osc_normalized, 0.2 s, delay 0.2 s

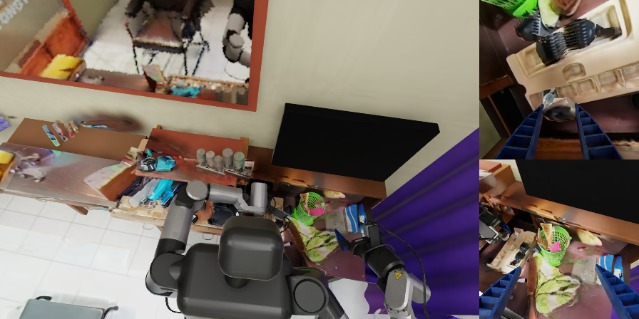R 240 -422 343, 76 29 -59, 35 -94 -1, 102. L 378 -105 104, 21 -18 -96, -90 35 -26, 41. Camera -85 1 1368, 50 3 -86, 9 -100 2

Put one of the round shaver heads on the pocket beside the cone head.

[0.000, 0.000, 0.000, 0.000, 0.000, 0.000, -1.00, 0.000, 0.000, -0.001, 0.000, 0.000, 0.000, 1.00]
